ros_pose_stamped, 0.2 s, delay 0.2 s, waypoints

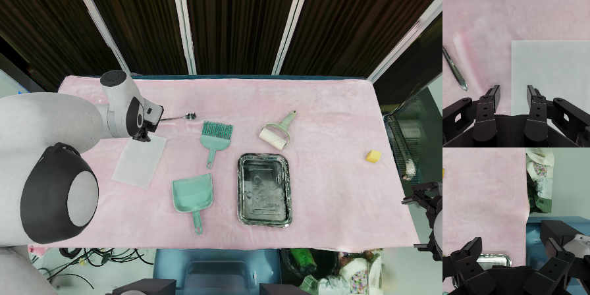R 265 -434 298, -2 1 -100, -100 -2 2, 85. L 602 285 19, 0 0 -100, -98 22 0, 37. Camera 195 -17 850, 39 2 -92, 4 -100 -1
right_pose: {position: {x: 0.2651, y: -0.4343, z: 0.2979}, orientation: {x: 0.713, y: -0.701, z: -0.008, w: 0.003}}
right_gripper: {position: 0.0849}
left_pose: {position: {x: 0.6023, y: 0.2848, z: 0.0193}, orientation: {x: 0.625, y: -0.781, z: 0.002, w: 0.001}}
left_gripper: {position: 0.0373}

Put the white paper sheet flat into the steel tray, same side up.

right_pose: {position: {x: 0.2656, y: -0.4337, z: 0.2984}, orientation: {x: 0.712, y: -0.702, z: -0.006, w: 0.005}}
left_pose: {position: {x: 0.6031, y: 0.2848, z: 0.0171}, orientation: {x: 0.625, y: -0.781, z: 0.002, w: 0.001}}
left_gripper: {position: 0.0004}
